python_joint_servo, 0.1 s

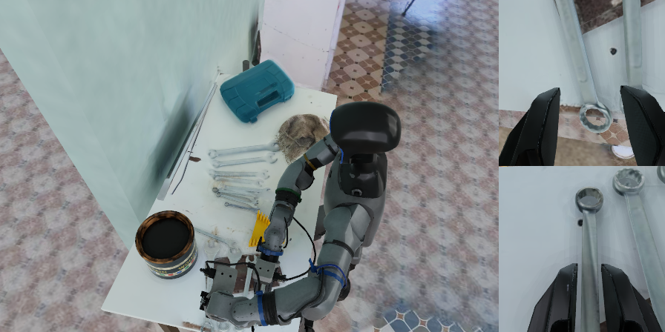R joints -70 22 71 37 48 31 5, 170 258 15, 3 79 -61, 100 -4 1, 15. L joints -57 94 -67 28 -22 -24 -64, 274 320 74, 25 -26 -93, -97 -2 -26, 37. Camera 121 562 980, 15 -59 -79, -97 -24 0
right.servo_j([-1.230, 0.377, 1.242, 0.639, 0.838, 0.548, 0.080])
right.gripper.move(0.015)
left.servo_j([-1.000, 1.645, -1.162, 0.494, -0.390, -0.410, -1.119])
left.gripper.move(0.037)

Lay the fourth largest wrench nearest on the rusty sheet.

right.servo_j([-1.232, 0.378, 1.242, 0.641, 0.838, 0.549, 0.083])
right.gripper.move(0.036)
left.gripper.move(0.038)
